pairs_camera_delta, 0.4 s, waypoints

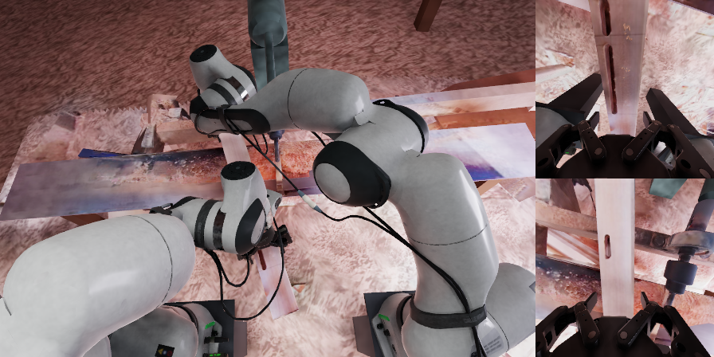R -120 -145 1003, 10 43 90, 95 -30 4, 89. L 0 220 823, 17 68 72, 95 -30 6, 90. Camera 910, -9 -45 -89

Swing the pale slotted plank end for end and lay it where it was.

R: position x=-3 y=+11 z=+13 rotation rx=-0.5 ry=-0.3 rz=+0.6 grip=+1 | L: position x=+2 y=+0 z=+1 rotation rx=+0.2 ry=+0.3 rz=-0.1
